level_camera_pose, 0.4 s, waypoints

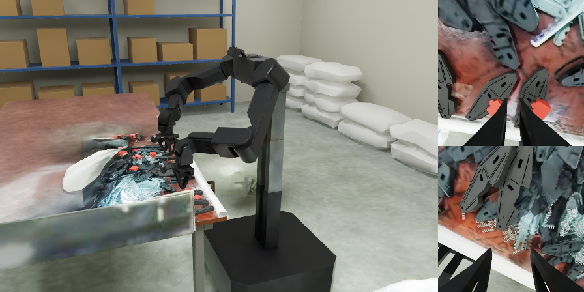R -256 695 1823, 1 100 -2, -79 2 61, 45. L -157 727 1492, -6 100 -6, -45 2 89, 14. Base. Camera 796, 0 34 94, 100 0 0
R436674706501600498421502561045 L461682623494600494455502589014 B500500500

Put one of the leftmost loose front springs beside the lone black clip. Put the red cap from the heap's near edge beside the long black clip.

R423674722501600498402501519046 L458682658487599491449501586015
